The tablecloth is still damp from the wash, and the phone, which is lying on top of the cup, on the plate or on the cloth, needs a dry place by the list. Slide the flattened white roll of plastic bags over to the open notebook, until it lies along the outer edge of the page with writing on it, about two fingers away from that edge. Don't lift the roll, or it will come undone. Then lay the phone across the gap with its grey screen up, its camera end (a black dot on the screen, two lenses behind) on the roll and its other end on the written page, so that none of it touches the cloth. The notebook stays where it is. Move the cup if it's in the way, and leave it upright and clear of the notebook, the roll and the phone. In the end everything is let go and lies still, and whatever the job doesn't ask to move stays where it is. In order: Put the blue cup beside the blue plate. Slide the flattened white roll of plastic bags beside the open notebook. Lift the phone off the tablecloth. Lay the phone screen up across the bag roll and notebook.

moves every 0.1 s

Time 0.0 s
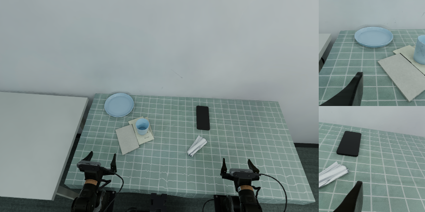C556 R595702316512531594598483493100 L444700320509528596599502490100

L503495502496502500500
L505490504492503500500
L510482511487506500500
L514476517484508500500
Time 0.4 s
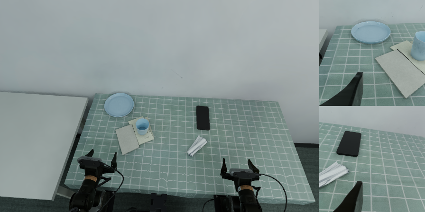C556 R595702316512531594598483493100 L446697321512538592599502486100

L518477526481509501500
L520481531480509502500
L515488524486506501500
L517494525487506502500
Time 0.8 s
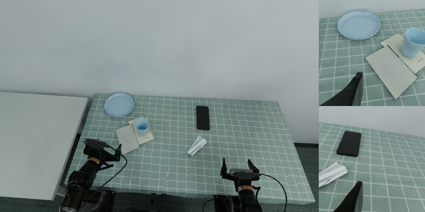C556 R595702316512531594598483493100 L452691330519555581597501477100

L519498529485506502500
L519498529486505502500
L520502531487505502500
L522506532487505503500
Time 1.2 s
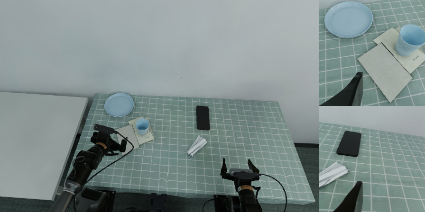C556 R595702316512531594598483493100 L458692339521568570596500471100

L524508534487506503500
L525513533487506503500
L526516531488505504500
L527520530488505504500
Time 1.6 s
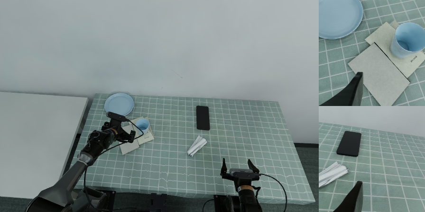C556 R595702316512531594598483493100 L466697350522579557594500465100

L527522528488505504500
L525524526489505504500
L523524522490504504500
L518519516493503503500
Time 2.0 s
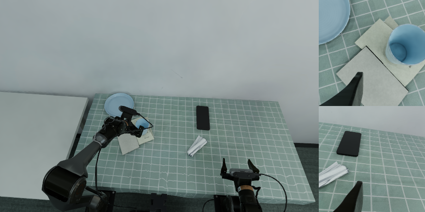C556 R595702316512531594598483493100 L473705357521586547592500461100

L515515512494502502500
L513513510495502502500
L512512509496502502500
L511511507496502501500
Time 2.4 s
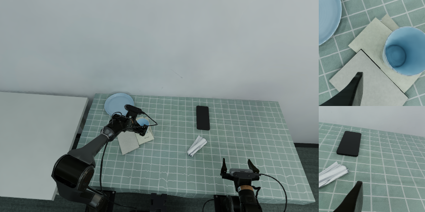C556 R595702316512531594598483493100 L477710361519589542591500459100

L509509506497501501500
L508507505497501501500
L508506504
L508506504498501501500
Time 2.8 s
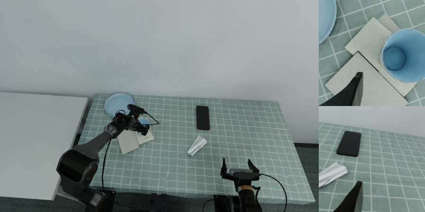C556 R595702316512531594598483493100 L479713363519590539590500457100

L508507504498501501500
L506505504
L505503502
L503500501
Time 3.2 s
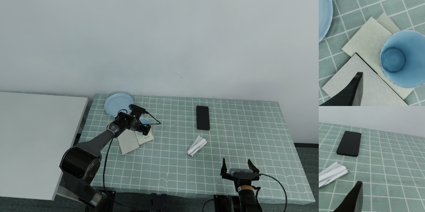C556 R595702316512531594598483493100 L480715363518591537590500457100

L503500501
L503499501
L503499501
L502500501
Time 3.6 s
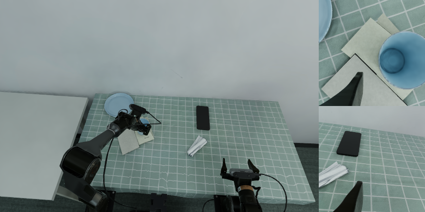C556 R595702316512531594598483493100 L481715364518591537590500457100

hold
hold
hold
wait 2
L504508504
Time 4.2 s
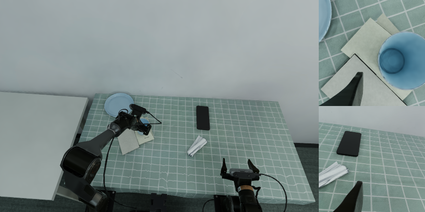C556 R595702316512531594598483493100 L481715364518591537590500457100

L507515508501501499500
L508522511
L507524513
L505517509
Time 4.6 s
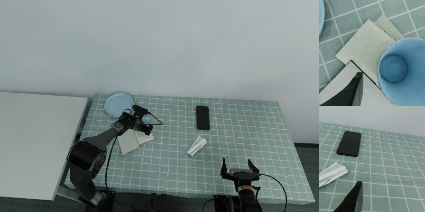C556 R595702316512531594598483493100 L483722367518591537590500456100

L504515507
L504514507
L503510505501500500495
L502505503501500500495
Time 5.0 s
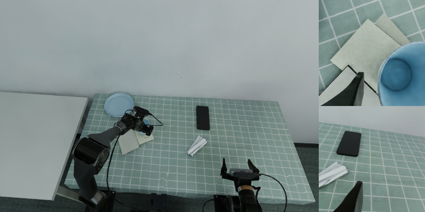C556 R595702316512531594598483493100 L483726368518591536590500456098

L502500502501500499492
L501499503502500499492
L501499503502500499492
L500499502501500499492
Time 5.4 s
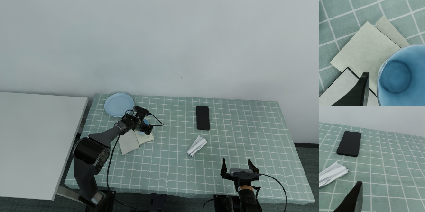C556 R595702316512531594598483493100 L484726368518591538590500456086

L500500500500500500492
L499501499500500500492
L499501499500500500492
L499501499500500500492
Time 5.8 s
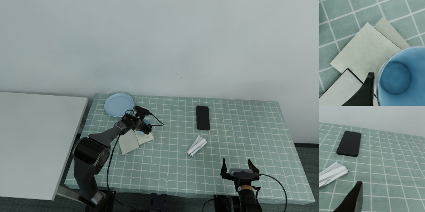C556 R595702316512531594598483493100 L484726369519591538590500456074

L499501499500500500492
L499501499499500500492
L499501499499500500492
L499501499499500500495
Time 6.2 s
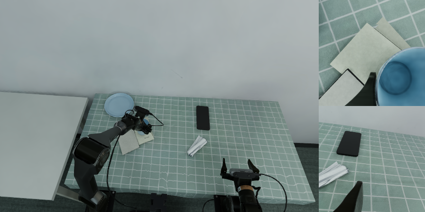C556 R595702316512531594598483493100 L484726369519591538590500456072

L500501499499500500506
L500496498
L500491498
L500484499
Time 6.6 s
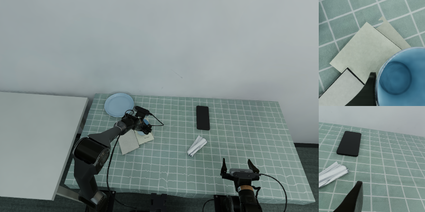C556 R595702316512531594598483493100 L484726368518591537590500456072

L500477499
L500478501
L501482503
L502487504
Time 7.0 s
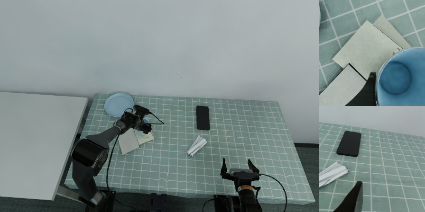C556 R595702316512531594598483493100 L484723367518592535590500456072

L502490504
L502490504
L502490504
L501491503
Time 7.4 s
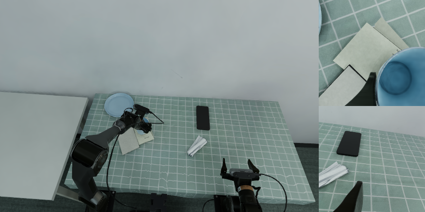C556 R595702316512531594598483493100 L484721368518591536590500456072

L501494502
L500497501
hold
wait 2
L500499510
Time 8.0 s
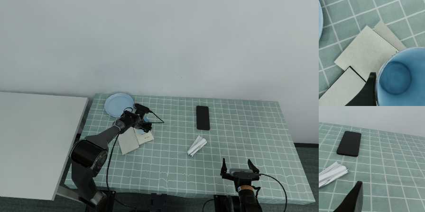C556 R595702316512531594598483493100 L484720368519591537590500456072

L499499521501498500500
L498500533500497500500
L497505539499496501500
L496507535498497501500
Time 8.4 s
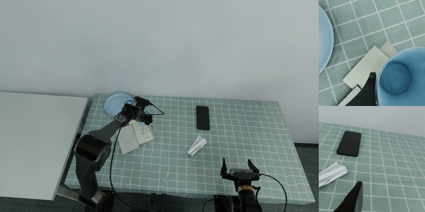C556 R595702316512531594598483493100 L485718380519590540591500458072

L497507536498497501500
L497507538498496501500
L497508539498496501500
L496509539498496501500
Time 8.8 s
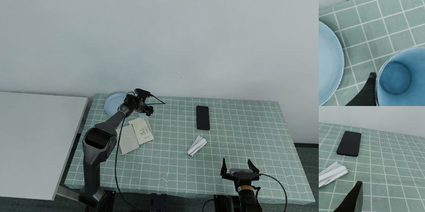C556 R595702316512531594598483493100 L485718393517590541592500461072

L496510540498496501500
L496510539498496501500
L495512537498496501500
L495513533498496501500
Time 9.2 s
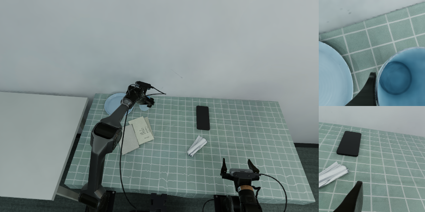C556 R595702316512531594598483493100 L485719407516590541593500464072

L495514528497496501500
L495513522497497501500
L496515515498497501500
L496517511498498501500
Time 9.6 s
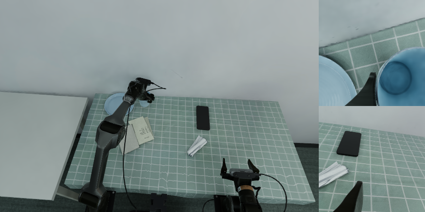C556 R595702316512531594598483493100 L485721414515590541594500466072

L497517509
L496516508
L496514505
L496514502
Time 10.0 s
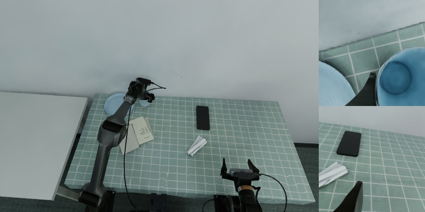C556 R595702316512531594598483493100 L485724416515590540594499467072

L497515501
L497516501
L497517501
L497516500499498501528
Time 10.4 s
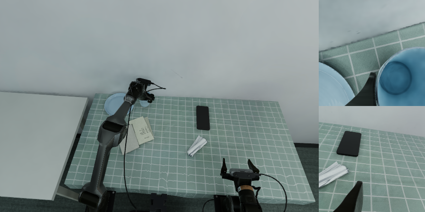C556 R595702316512531594598483493100 L485725417515590540594499467077

L497514500499498501528
L497512500499498501517
L498512499
L498512499
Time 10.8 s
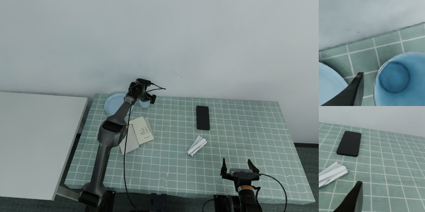C556 R595702316512531594598483493100 L485726417514590540595499468098

L498510499
L498507500
L499504500
hold
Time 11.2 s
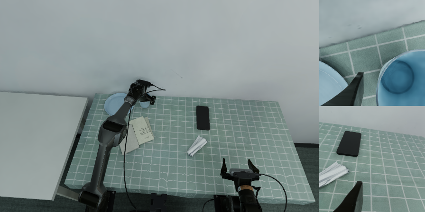C556 R595702316512531594598483493100 L484729416513591540595500469098

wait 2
L500492500
L500484499
L500475499
L500468499
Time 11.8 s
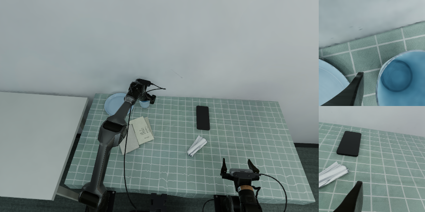C556 R595702316512531594598483493100 L484726416513591539595500469098

L504464496500501500500
L507463492
L517470483499504500500
L527476475498505499500
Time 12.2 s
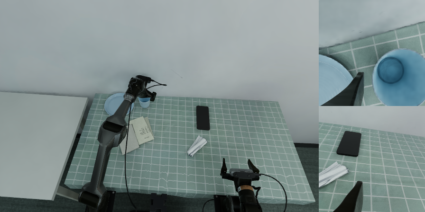C556 R595702316512531594598483493100 L486717414513591538595500468098

L535480471499507499500
L538487468498507499500
L537491469498507500500
L537492470498506499500
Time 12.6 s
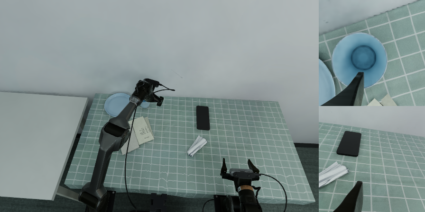C556 R595702316512531594598483493100 L497715404515593534592499461098

L527492479499504499500
L527493479500504499496
L529494477500505499500
L533495473499506499500
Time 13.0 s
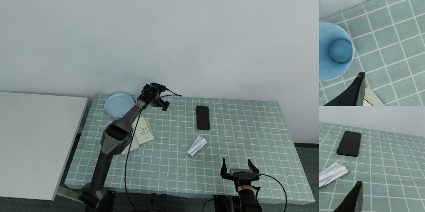C556 R595702316512531594598483493100 L505716397517594531590498457095

L527494479500505499500
L527494478500505499495
L529496476500505499495
L533497473499505500500
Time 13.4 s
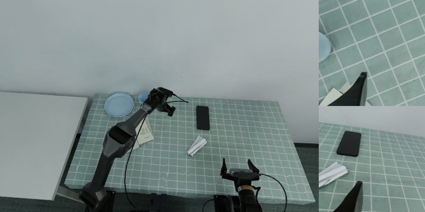C556 R595702316512531594598483493100 L514717389518594528588497452091

L526495479500504500500
L526496478500505500500
L527498475499505500500
L531499473499505500500
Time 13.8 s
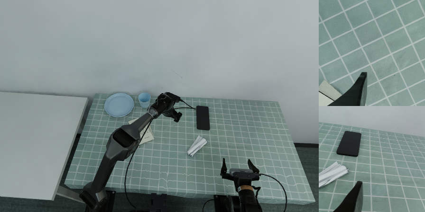C556 R595702316512531594598483493100 L523718382519595526585497447091

L526497478499504500500
L526498477499505500495
L527501475498505501495
L530503473498505501495
